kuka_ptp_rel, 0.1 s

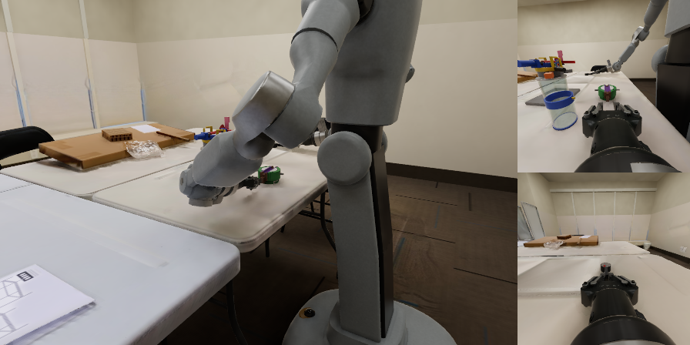R joints -70 25 -16 76 68 36 5, 487 -508 16, 97 -1 -26, -1 -100 0, 10. L joints 75 -37 1 -87 -31 -25 56, 284 96 34, 7 -96 -26, -100 -7 0, 31. Camera -246 975 371, 49 -82 -29, -86 -51 0

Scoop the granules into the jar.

R: PTP_REL {A1 -0.69, A2 -2.18, A3 0.25, A4 2.66, A5 0.79, A6 -0.48, A7 0.98}
R: GRIP(0.0)
L: GRIP(31.9)
